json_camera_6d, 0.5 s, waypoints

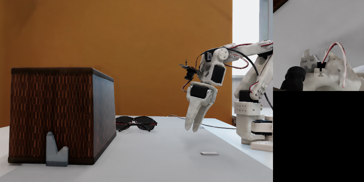R 117 72 486, -27 96 -8, 51 22 83, 37. Camera 112, 2 -100 1
{"arm": {"position": [0.117, 0.072, 0.486], "rotation": [-0.819, -0.185, 0.544, 0.506, 0.218, 0.835], "gripper": 0.037}}

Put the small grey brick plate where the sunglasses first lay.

{"arm": {"position": [0.140, 0.087, 0.450], "rotation": [-0.983, -0.182, -0.037, -0.055, 0.095, 0.994], "gripper": 0.037}}
